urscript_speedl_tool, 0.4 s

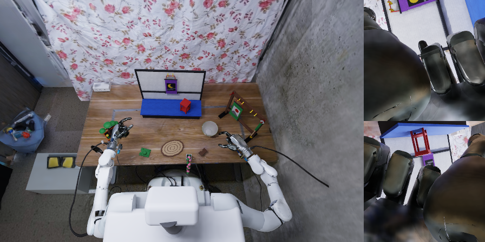R 272 1188 510, -87 44 20, -3 37 -93, 59, tips -4 -137 242, -4 -208 242, 9 -149 145, 31 -152 139, 49 -153 126. L -315 1127 596, 87 -23 43, -29 47 84, 71, tips -41 132 229, -42 217 227, -17 158 128, 3 162 122, 21 171 111. Camera 1379, 1 88 48, 100 -1 0

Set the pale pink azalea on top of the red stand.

speedl(in_tool([-0.024, 0.069, 0.180, -0.85, 0.36, -0.73]), a=5) # right
rq_move(88) # right
set_thumb([0.000, 0.000, 0.000]) # right
set_index([0.000, 0.000, 0.000]) # right
set_middle([0.000, 0.000, 0.000]) # right
set_ring([0.000, 0.000, 0.000]) # right
set_little([0.000, 0.000, 0.000]) # right
speedl(in_tool([0.000, 0.000, 0.000, 0.00, 0.00, 0.00]), a=5) # left
rq_move(58) # left
set_thumb([0.000, 0.000, 0.000]) # left
set_index([0.000, 0.000, 0.000]) # left
set_middle([0.000, 0.000, 0.000]) # left
set_ring([0.000, 0.000, 0.000]) # left
set_little([0.000, 0.000, 0.000]) # left
